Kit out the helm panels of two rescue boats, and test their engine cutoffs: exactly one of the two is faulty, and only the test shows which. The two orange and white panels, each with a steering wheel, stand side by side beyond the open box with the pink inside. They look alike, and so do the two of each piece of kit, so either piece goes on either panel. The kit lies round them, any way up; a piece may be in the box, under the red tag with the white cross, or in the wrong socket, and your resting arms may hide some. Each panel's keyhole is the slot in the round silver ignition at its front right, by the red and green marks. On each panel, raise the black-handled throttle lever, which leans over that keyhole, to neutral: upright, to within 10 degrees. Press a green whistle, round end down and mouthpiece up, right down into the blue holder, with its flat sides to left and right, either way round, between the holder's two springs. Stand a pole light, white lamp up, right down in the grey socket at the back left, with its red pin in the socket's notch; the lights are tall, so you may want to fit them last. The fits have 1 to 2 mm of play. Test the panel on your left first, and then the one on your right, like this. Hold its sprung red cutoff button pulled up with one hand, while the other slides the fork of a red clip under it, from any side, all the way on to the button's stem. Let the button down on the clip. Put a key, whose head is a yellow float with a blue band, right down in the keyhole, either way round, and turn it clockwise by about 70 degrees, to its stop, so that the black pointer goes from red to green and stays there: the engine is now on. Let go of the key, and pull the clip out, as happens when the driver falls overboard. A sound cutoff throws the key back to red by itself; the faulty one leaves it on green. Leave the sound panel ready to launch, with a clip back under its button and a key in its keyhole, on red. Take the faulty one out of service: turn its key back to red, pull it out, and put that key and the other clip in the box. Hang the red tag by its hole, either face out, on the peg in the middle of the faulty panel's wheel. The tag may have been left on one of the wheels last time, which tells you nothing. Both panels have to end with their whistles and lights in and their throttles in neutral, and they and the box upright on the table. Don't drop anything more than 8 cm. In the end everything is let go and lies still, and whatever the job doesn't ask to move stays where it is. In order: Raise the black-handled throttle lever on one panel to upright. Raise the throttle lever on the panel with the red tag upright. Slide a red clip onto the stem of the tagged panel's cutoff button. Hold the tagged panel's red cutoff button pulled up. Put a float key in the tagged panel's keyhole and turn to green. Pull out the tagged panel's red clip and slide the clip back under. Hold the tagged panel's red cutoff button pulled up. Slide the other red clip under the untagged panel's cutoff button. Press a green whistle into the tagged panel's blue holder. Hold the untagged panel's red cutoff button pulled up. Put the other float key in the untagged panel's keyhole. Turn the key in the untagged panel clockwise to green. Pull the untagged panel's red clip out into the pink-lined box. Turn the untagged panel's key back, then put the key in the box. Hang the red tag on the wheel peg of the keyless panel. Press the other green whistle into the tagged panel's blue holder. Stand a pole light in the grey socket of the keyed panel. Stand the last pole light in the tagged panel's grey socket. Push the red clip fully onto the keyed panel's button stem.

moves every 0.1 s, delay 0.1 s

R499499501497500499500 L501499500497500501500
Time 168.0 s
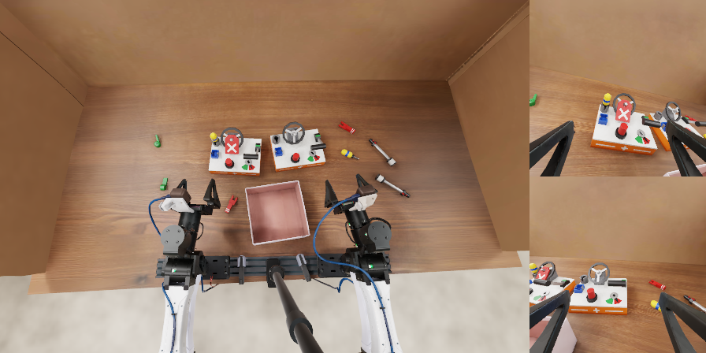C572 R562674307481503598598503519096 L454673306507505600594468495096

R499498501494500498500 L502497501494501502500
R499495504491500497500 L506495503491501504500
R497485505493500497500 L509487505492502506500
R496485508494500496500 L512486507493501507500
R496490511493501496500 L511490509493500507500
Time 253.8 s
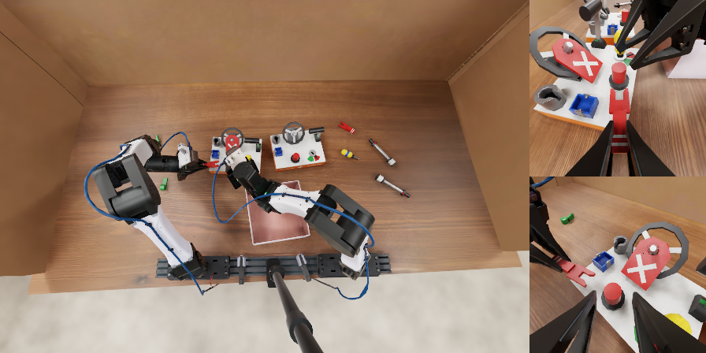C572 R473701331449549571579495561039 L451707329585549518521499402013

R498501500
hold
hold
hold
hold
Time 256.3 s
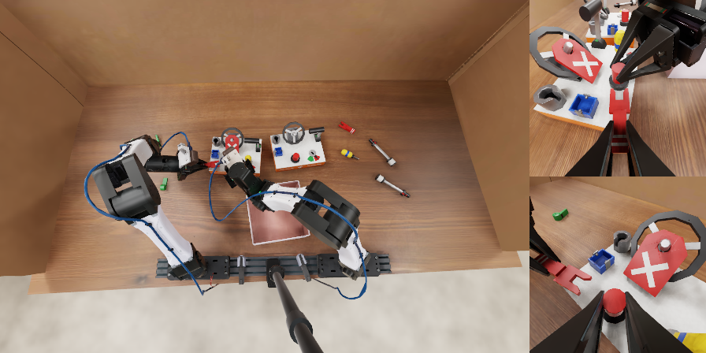C572 R470707334451548572581494559023 L451707329585549518521500402013

R500494500 L509502501
R500490500 L508502501
R500486500501500502490 L506503501
R499484500 L505502500
R500483500 L505502500499499498490
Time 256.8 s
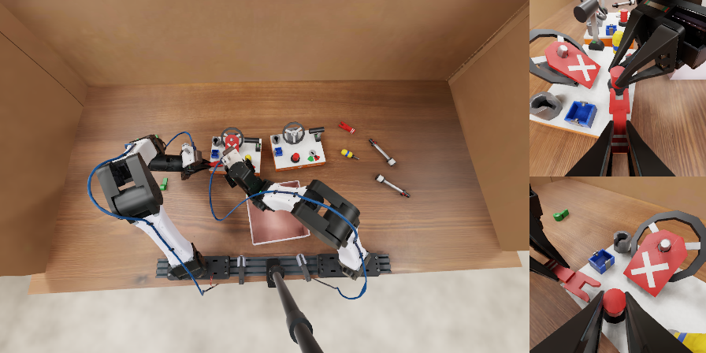C572 R470707334450548572581494559023 L455708329585549517520500402013

R500482500 L505502501
R500482500500500501490 L505502501
R500481500 L504503501
R500483500 L504504500
R500486500501500501490 L504504501
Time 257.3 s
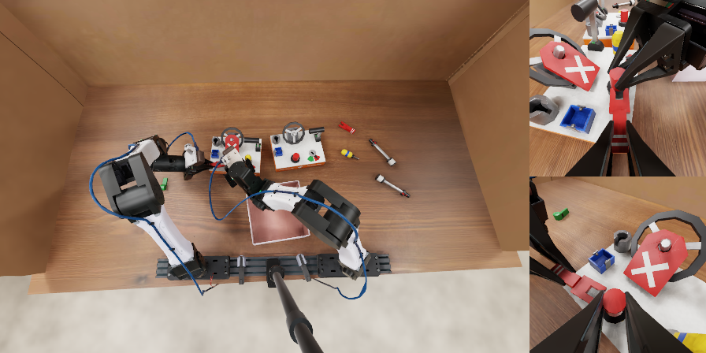C572 R470707334451549572580494559023 L456709330586549518520501402013

R500486500 L503503500
R500486500 L502502500
R500486500 L502502500
R500485500 L502502500
R500486500 L502501500
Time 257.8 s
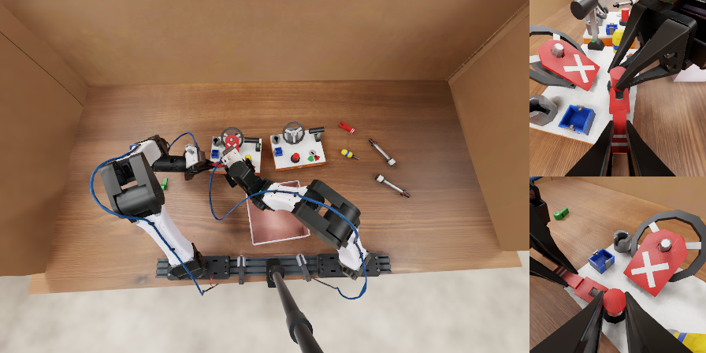C572 R470707334450549571580494559023 L457710330586549518520500402013

R500487500
R499490500
R499492500
R499493500 L499502499
R499494500 L499502499
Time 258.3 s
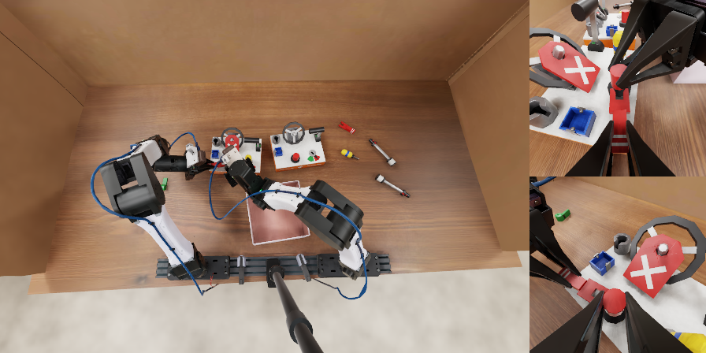C572 R470705334450550571580495560023 L457709330586548518521500402013

R499495500 L499502499
R499496500 L499502499
R499496500 L499502499
R500496501 L499502499
R500497501 L499502500
R500497501 L499502500
R500498501 L499502500
R501498501 L500502500
R501498501
R501498501
R501498501
R501498501
R500498501
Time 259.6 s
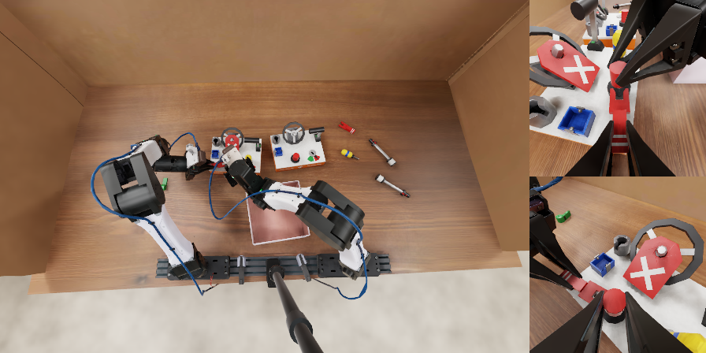C572 R470704334450549571580495560023 L457710330586548518521499402013

R500498501
R501498501
R501498501 L500501500
L501503500
L502504500
L502504499
R501499501 L503503498499499500490
L504502499
L505501499
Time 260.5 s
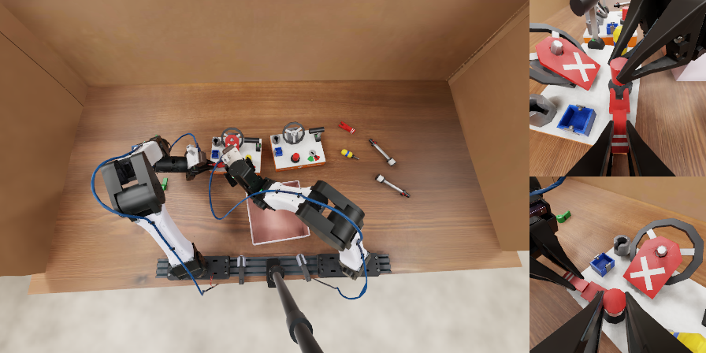C572 R470704334450549571580495560023 L457711330586547519521501402013

L505500499
L505500499
L505500498
L507500498
L509500499
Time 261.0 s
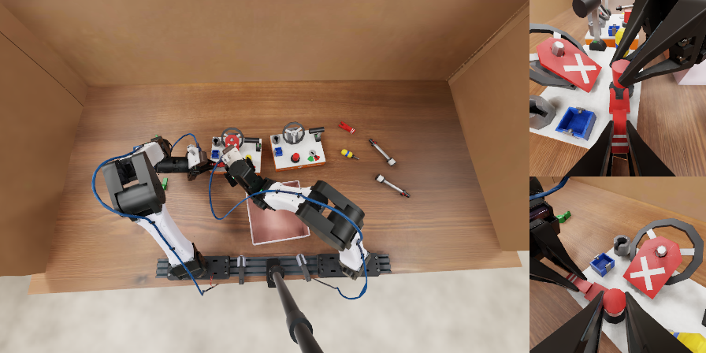C572 R470704334450549571580495560023 L459711331587546520523500403013

L510500499498501503490
L510500498498501504490
L509500498498501504490
L511498498498502504490
R498499499 L511498499499502504490
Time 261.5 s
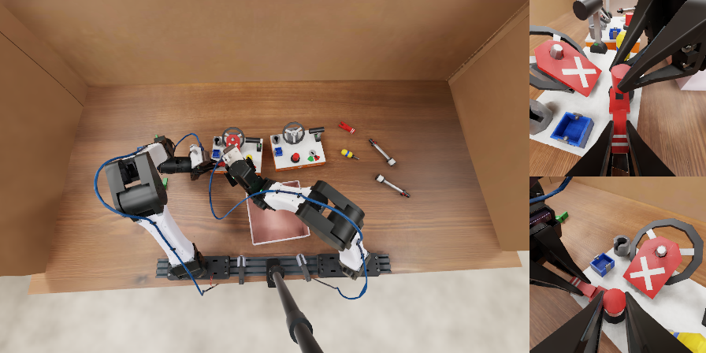C572 R471704334451549572581495558023 L461711331587545521523499403013

R498499499 L509498499499502504490
R498499499 L506498499499501504490
R497499499 L502498499499501504490
R497499499 L501498499500501504490
R498499499 L501498499500501504490
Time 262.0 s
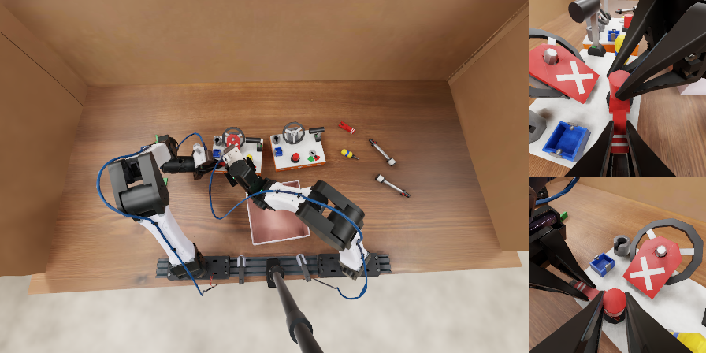C572 R471704334451549572581495558023 L464711331587545520523499403013

R498499500 L501498498500501504490
R498499499 L500498498500501504490
R497499499 L499498499500501503490
R497499499
R498499499
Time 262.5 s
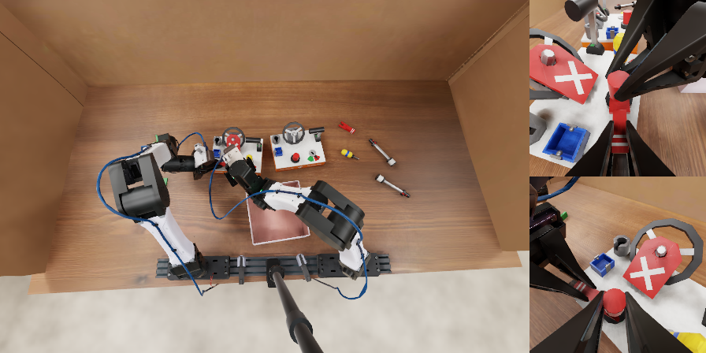C572 R471704334451549572581495558023 L464711331586548519522500402013

R498499500
R498499500
R498499499
R498499499
R499506499499499499490
R500514499
R499515499
R498516498
R499514499
R499511500
R499510500
R499509500
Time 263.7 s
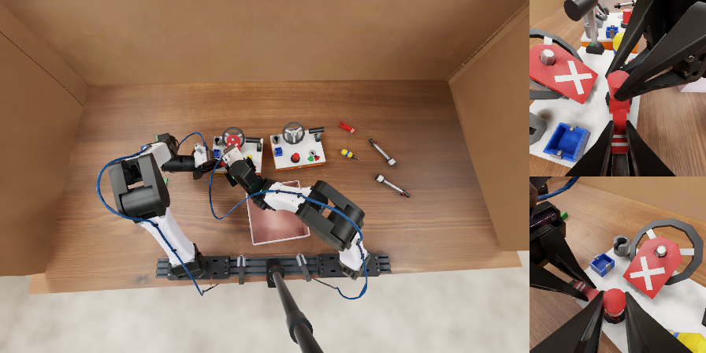C572 R471704334451549572581495558023 L464711331586548519522499402013

R499508500500499500518
R499508500500499500518
R497496496500499500515 L500500501500500500526
R501502489496498495500 L500500501500500500526
R511508492494499492500 L491490502502499500518
R518510496494499491500 L483480502503498501500
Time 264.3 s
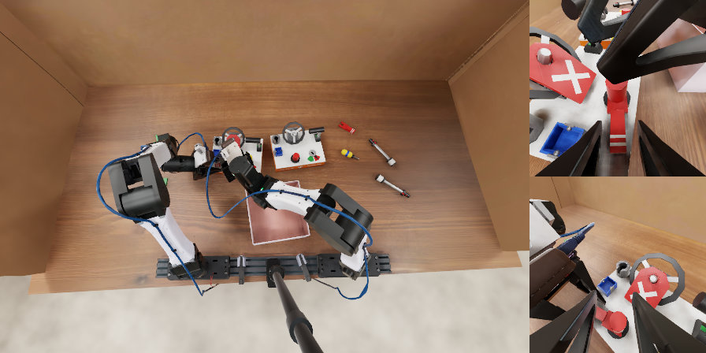C572 R469691335447540575581498559039 L464711330586549517521497402038

R527512500493498491500 L480478504504498502500
R534514503492498491500 L477481508504497504500
R538519504492498490500 L481488506502497504500
R539525501491497489500 L483494504498495505500
R540533498489496487500 L482496503495493507500
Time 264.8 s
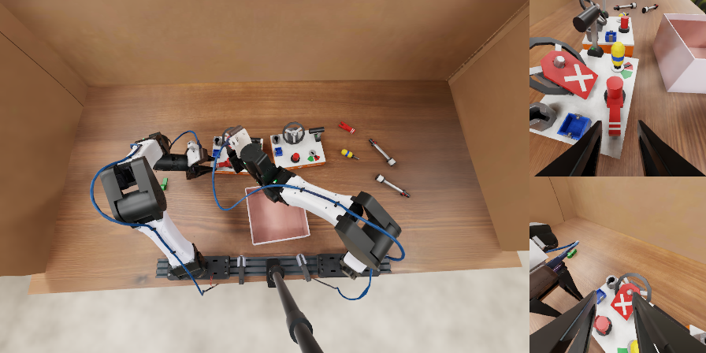C572 R479674339445537575580497560039 L459705329584551517523496403038

R542536498488496487500 L481496503492491508500
R530542496489496489500 L484497503493492506500
R529541496489496489500 L483498503492490507500
R533544496487495488500 L482499503490489508500
R541541499487496488500 L479498502489488509500
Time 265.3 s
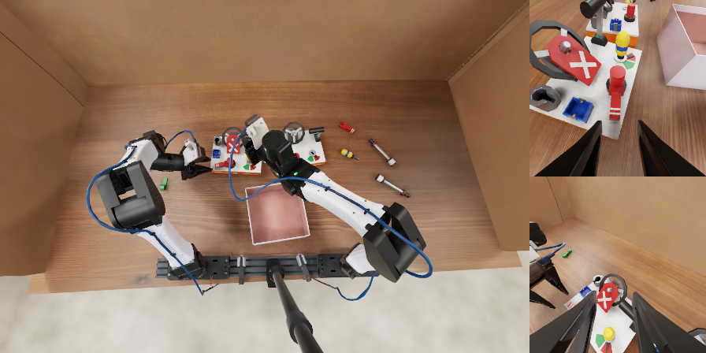C572 R490667341445539573579495562039 L455704328579559518529490405038

R530541498489497490500 L483499503491490507500
R528542496488496491500 L482500503491489507500
R532546497486495490500 L481499503490489508500
R540544500486495490500 L478498503489487509500
R528543498487496492500 L481498504492489507500
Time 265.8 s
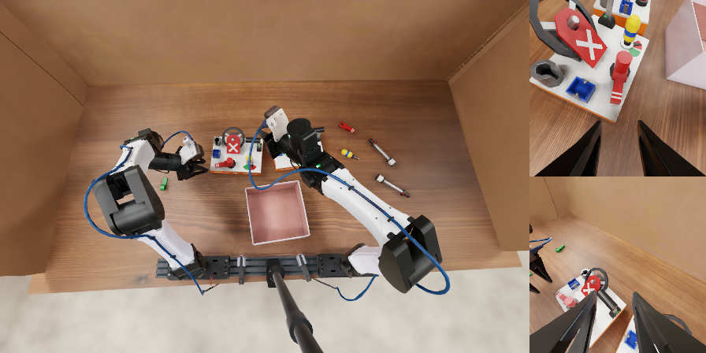C572 R505662344445542572577493563039 L451705327571568517539482410038

R525542497488495492500 L481499504492489508500
R529543499486494492500 L480500503491488508500
R539540503487495492500 L478499503490487510500
R526537502488495494500 L481498504493489508500
R523531502490494496500 L481499504492489508500
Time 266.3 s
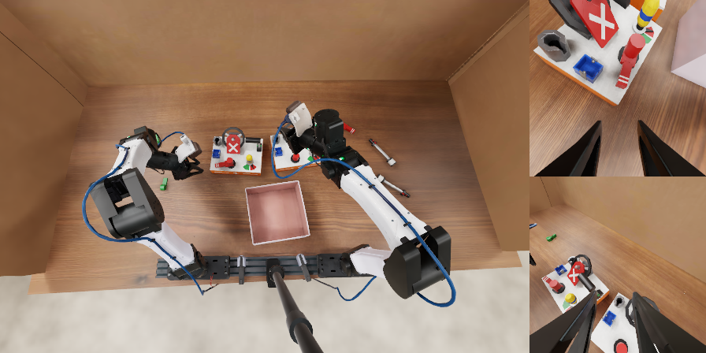C572 R521662347446547570576490564039 L446705326562577515551476417038

R527531504489494496500 L480500504491488508500
R537532506489494496500 L477500504490487510500
R524532504490495497500 L481501504493489508500
R522535504489494497500 L480502503492489508500
R527539504487494497500 L480502502491488509500
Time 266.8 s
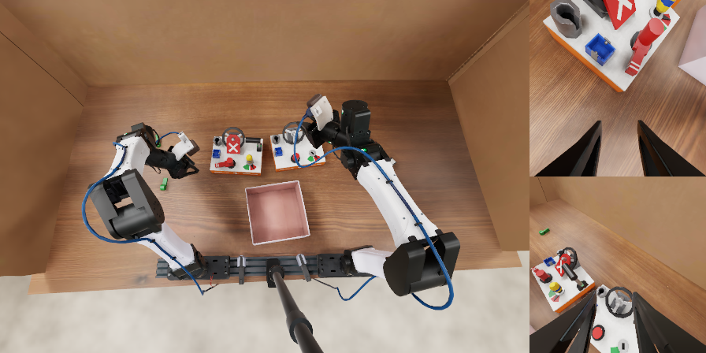C572 R532660350446548569574488566039 L442706326554583511559472424038

R536541509487494497500 L478502503490487510500
R524544507487494498500 L481503503492489508500
R522551507486493499500 L481504503492489508500
R526554507485493499500 L480506502490488509500
R535555510485494499500 L478508502488487510500
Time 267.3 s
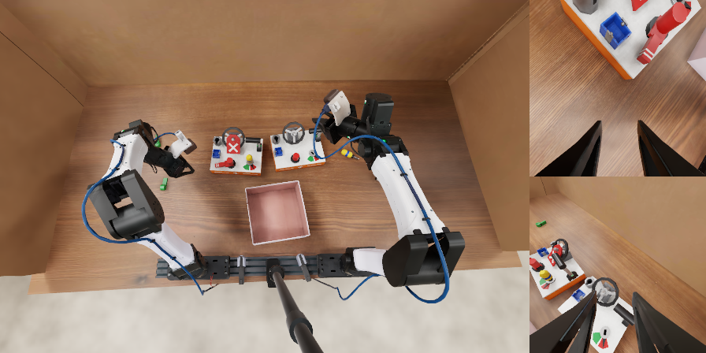C572 R547660354445550567571486569039 L437705325543590507570471434038

R523552507486495500500 L482509502491489508500
R521553507487494501500 L482512501490489508500
R524556507486494501500 L482512500489488508500
R533561510485495501500 L480513501487487509500
R522557505486496502500 L483512502490489507500
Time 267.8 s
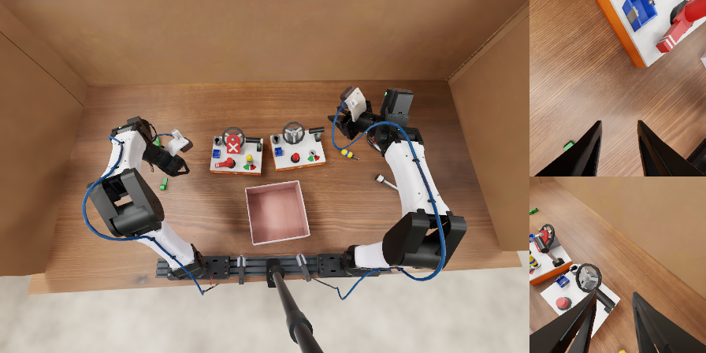C572 R558664358445553565569484571039 L432706325535594501578471444038

R520558505487495502500 L483512502490489508500
R522560505486494503500 L482512500489488509500
R530566509485495503500 L480513500488487510500
R521563504485496504500 L484512501491490508500
R517563503487495504500 L483512501490490509500
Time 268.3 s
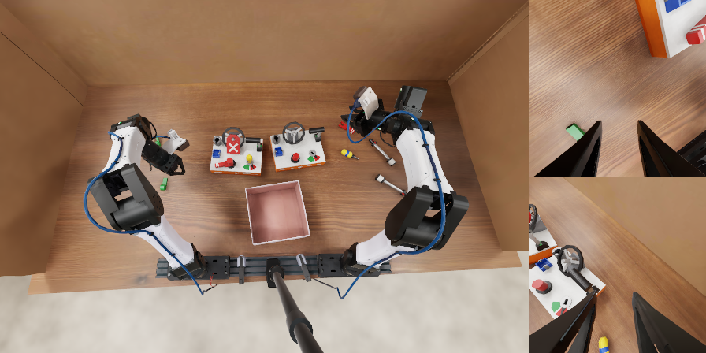C572 R572673364445556562566483573039 L427708324526596492586473457038

R517564504487495505500 L482512500489489510500
R524570506486496505500 L480514500488487511500
R517567500485497505500 L484513500491489509500
R514568500486496505500 L483512500490489509500
R514569502487496506500 L482512500489489510500
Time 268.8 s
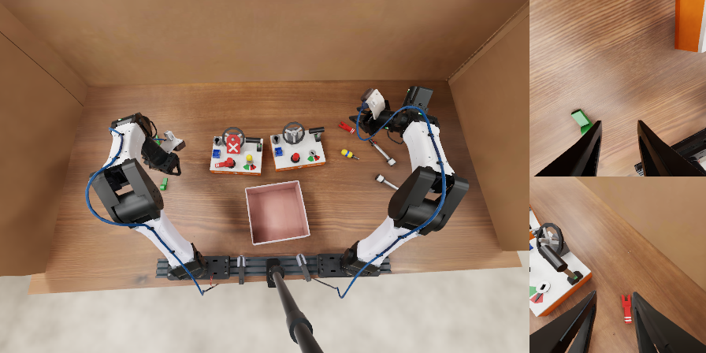C572 R580680368445558560563482575039 L423710323519597484592476468038

R519576504486496506500 L480514501488488511500
R513571497484497507500 L484513500491490509500
R504560492486498507500 L488511501495493507500
R504559495487497507500 L487510501493492508500
R508566498487497507500 L485511500491491509500
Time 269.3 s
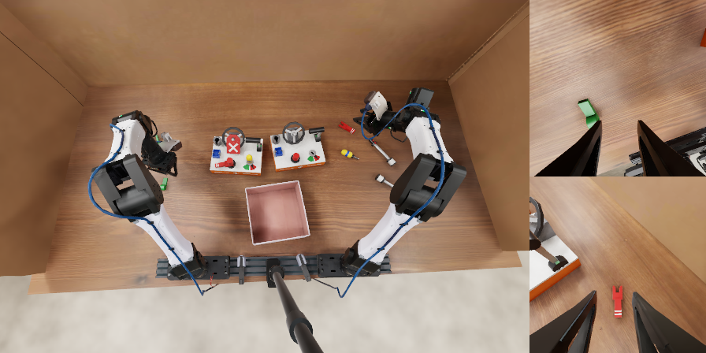C572 R586689373444560558561482577039 L419711322513596475596481478038

R511576498486498507500 L483514500490490510500
R505572491484499508500 L486513500492492508500
R502564490485499508500 L488511500494493508500
R501559491487498508500 L486511500493492509500
R502562491486499508500 L485512499491491509500
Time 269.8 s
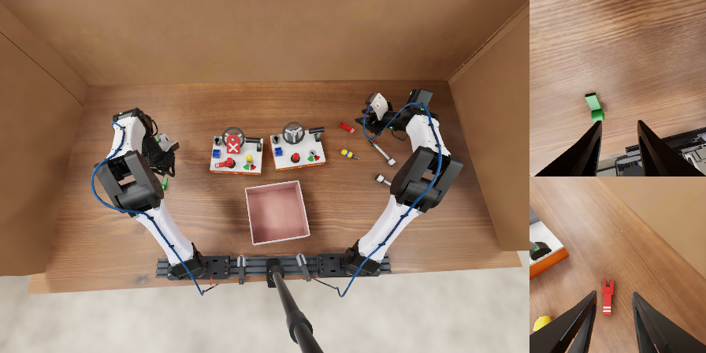C572 R591696377444560557559481578039 L416712321509594468598486487038

R501566488485499508500 L484514499491490509500
R499565487484499509500 L485513499492491509500
R498561487485499509500 L486512500493492509500
R497557486486499508500 L488510501495494507500
R495555484486500509500 L488511500494493507500
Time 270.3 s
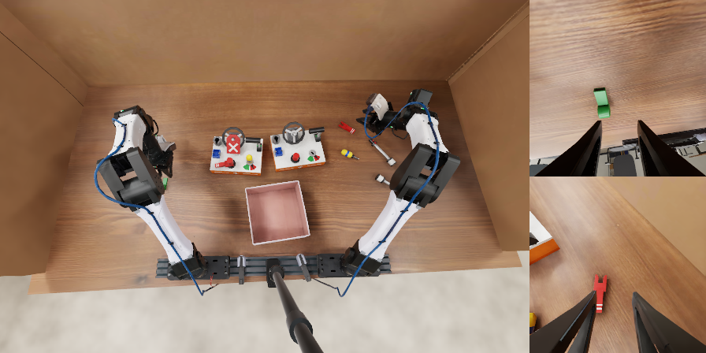C572 R594701379444561556558480579039 L413714321505591460600493495038

R494553483485500509500 L487512499493493508500
R493553483485500509500 L485513499492492509500
R493553483485500509500 L486513498492492509500
R493553483485500509500 L488512499494494507500
R494549485487500508500 L490511500496495506500
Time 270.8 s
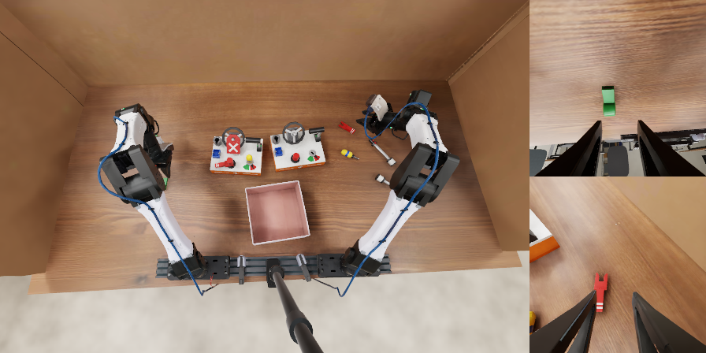C572 R594703379443562554558483580039 L411715320503588453600497501038

R495538488490500506500 L491510500498496505500
R496526491493500504500 L492510500498497504500
R496516493495500503500 L493510499498497504500
R497510495497500502500 L493510500498497503500
R498507496 L494509500498498503500
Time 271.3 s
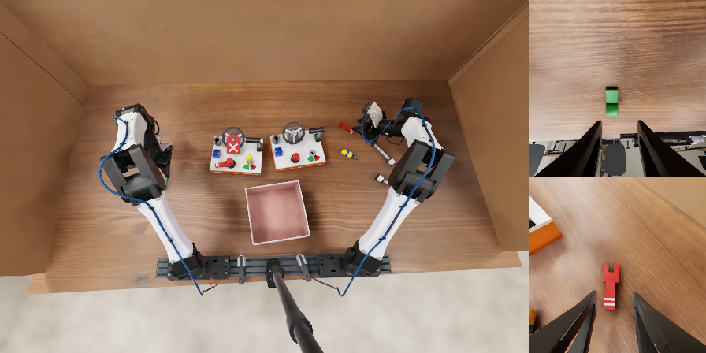C572 R593712376440563549559493581039 L410715320501588452600500503038

R499505497 L495506500
R499504498 L496502501
R500502499 L497500502
L498500502
hold
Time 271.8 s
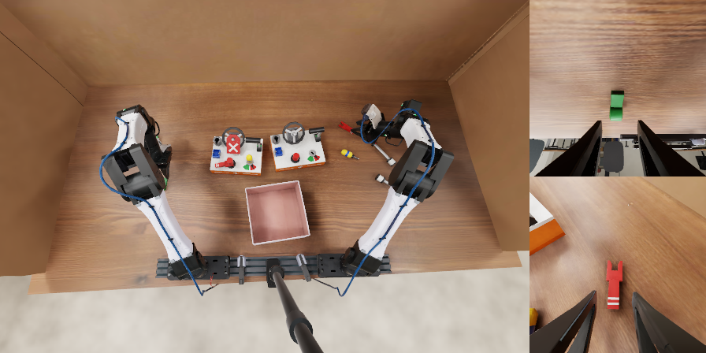C572 R593714375439563548559495581039 L409717320500587450600502504038

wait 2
R497506501503500504500 L499507495500503499500
R493513502506500508500 L497513491500506499500
R490517502505500508500 L499516486498506499500
R488517501501500507500 L502513483497506498500
R490510503500500504500 L502509487498504498500
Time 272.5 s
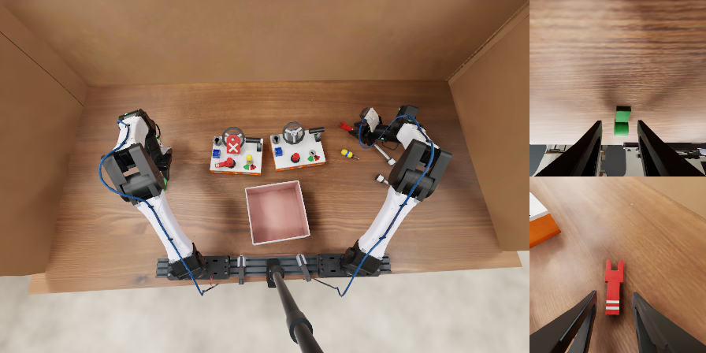C572 R591720375436557551559494581039 L407723319498588452600504502038

R492505504 L503505489498503498500
R494502503 L502500491498503498500
R494501503 L503499492498502499500
R495501502 L503499491498502499500
R495501502 L503499491498502499500
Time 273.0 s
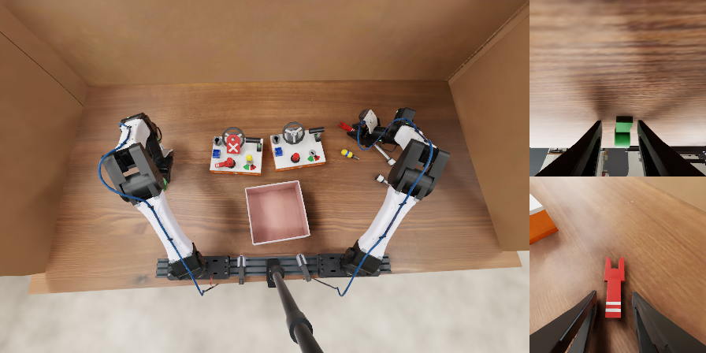C572 R591721376435556552560495580039 L407725319497588452600503501038

R495501502 L503498491498502498500
R495501502 L503498491498502498500
R495501502500499500461 L503498493498502499462
R495501501500499500461 L502499496499501499462
R496501501500499500486 L501499499500500500486
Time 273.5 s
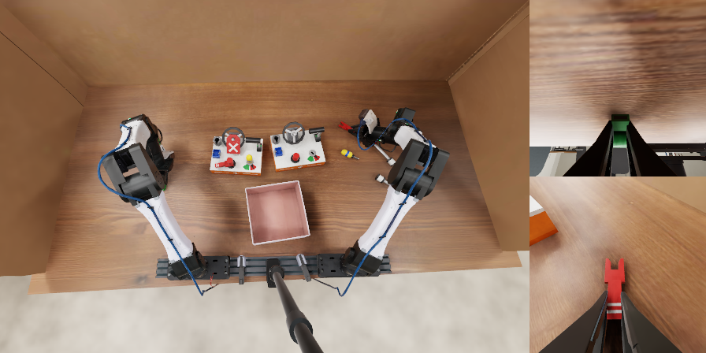C572 R591721376435555552560495580013 L408725316498587450600502499014

R497501501500500500488 L501499500501500500486
R498501501499500500488 L501499500501500500487
R499501500499500500488
L500498501
L500498501
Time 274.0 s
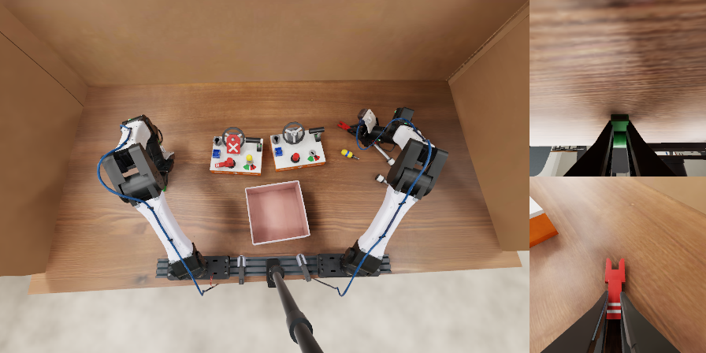C572 R590721377435555552559495580013 L408725316497587450600502499014

R500493499 L501491502
R500486499 L502483503502500500490
R501485501 L509481508510500500490
R503486503 L516479512517500499490
R504486505503500497490 L522479516522501498490
R504486505503500497490 L528481516523501496490
R504486505503500497490 L533482517523502495490
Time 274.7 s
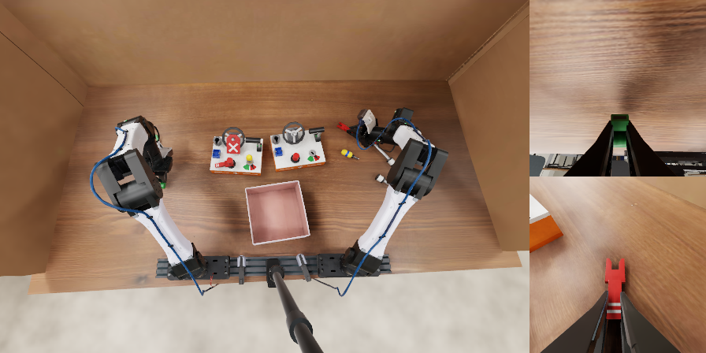C572 R589721375433555550559498581013 L410719318495594467600505500014

R504486505503501497490 L535482516522502495490
R504486506503501497490 L535481517523502495490
R504487505503500497490 L535480517523501495490
R504487505503500497490 L535479517522501494490
R503488505504500498490 L535479517522500494490
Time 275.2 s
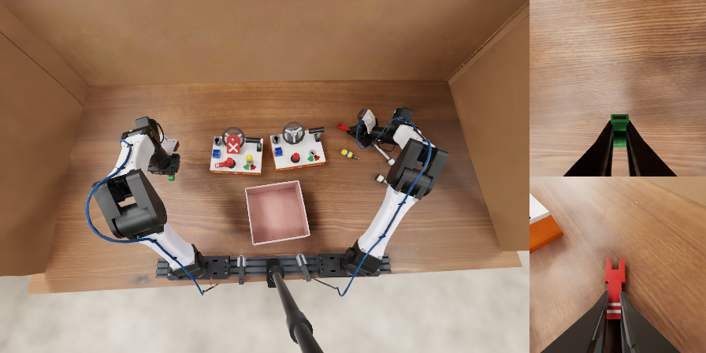C572 R589721375434556550559499580013 L420712325495600500600505498014

R502488504504500499490 L536480517523500494490
R501490503503500500490 L536480516522500494490
R500495502 L536480515522500494490
L536480515522500494490
L536482514521500493490
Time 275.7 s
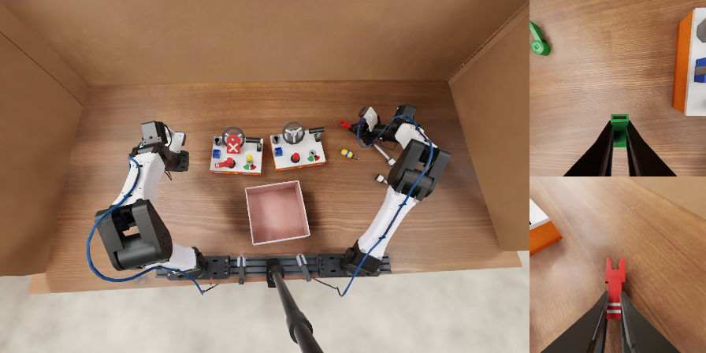C572 R590718376436557551560495580013 L430704332496594534600505498014

L535483513521500493490
L534486513521500493490
L534488511520500493490
L534490511520500493490
L533492510519500494490
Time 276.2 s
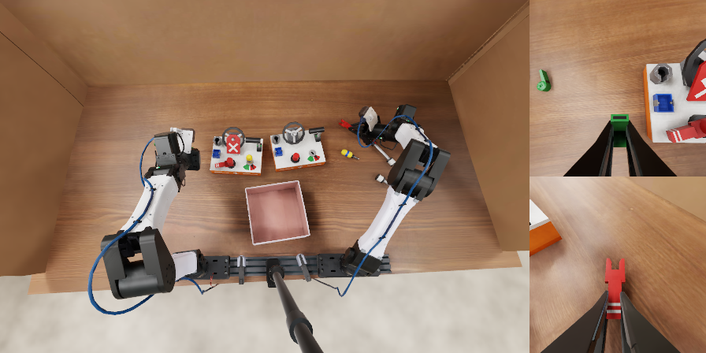C572 R590717377435556552560495580013 L441696339498576565600504498014

L531495510519500494490
L528498509519500495490
R500502499 L519501504511499496490
R500502499 L516506503508498497490
R500502499 L515505506510498497490
